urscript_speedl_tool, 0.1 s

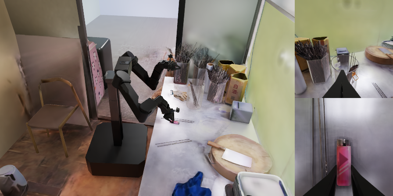R 210 1197 1411, 47 87 -13, -29 1 -96, 24. L 278 869 1733, 88 -1 -47, -47 0 -88, 0. Base. Camera 1214, 0 56 83, 100 0 0

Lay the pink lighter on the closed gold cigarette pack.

speedl(in_tool([0.005, 0.006, 0.006, 0.00, 0.00, 0.00]), a=5) # right
rq_move(255) # right
speedl(in_tool([0.000, 0.000, 0.000, 0.00, 0.00, 0.00]), a=5) # left
rq_move(255) # left
set_base([0.000, 0.000, 0.00])
